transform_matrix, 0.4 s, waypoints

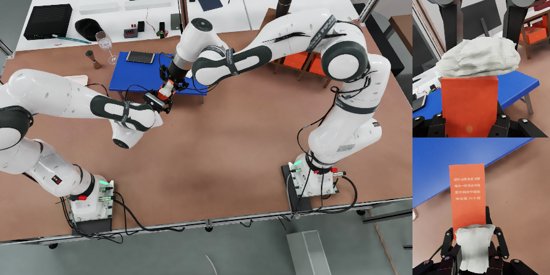R 334 107 306, 1 45 -89, -56 -74 -38, 37. L 373 129 226, 83 -48 -27, -55 -76 -35, 50. Camera -320 -10 1136, 43 -3 -90, -10 -99 -2
right matrix: 0.831 -0.557 0.011 0.334 -0.501 -0.738 0.452 0.107 -0.243 -0.381 -0.892 0.306; gripper: 0.037
left matrix: 0.037 -0.551 0.833 0.373 -0.441 -0.757 -0.481 0.129 0.897 -0.350 -0.271 0.226; gripper: 0.050

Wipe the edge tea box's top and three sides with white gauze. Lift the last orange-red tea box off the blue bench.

right matrix: 0.827 -0.561 0.041 0.346 -0.515 -0.725 0.458 0.114 -0.227 -0.400 -0.888 0.288; gripper: 0.000
left matrix: 0.036 -0.565 0.825 0.364 -0.437 -0.751 -0.495 0.127 0.899 -0.343 -0.274 0.227; gripper: 0.011
